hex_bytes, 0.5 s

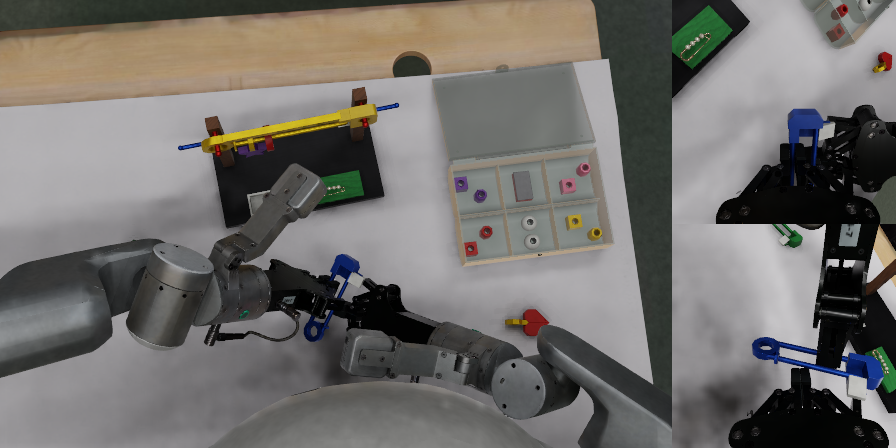R 9 1101 109, -75 56 35, 19 -32 93, 0. L -11 1084 134, 56 82 14, 74 -41 -54, 5. Camera 1190, 0 98 19, 100 0 0

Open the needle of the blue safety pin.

8247FE802800800800FFF80D7FD7F9804806803FFF
